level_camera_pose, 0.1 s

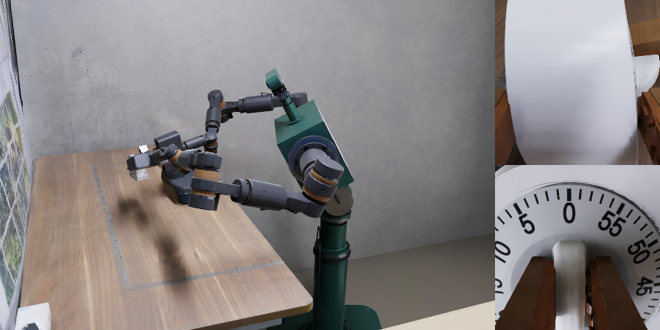R -377 647 1800, -84 20 -51, 16 98 11, 8. L -381 634 1743, -50 43 75, 83 0 55, 35. Base. Camera 807, 0 34 94, 100 0 0
R406662700416520449516598511008 L405658686450543575583500555035 B500500500

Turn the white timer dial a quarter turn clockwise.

R406662700416520449516598511004 L404659685451542576584499554018
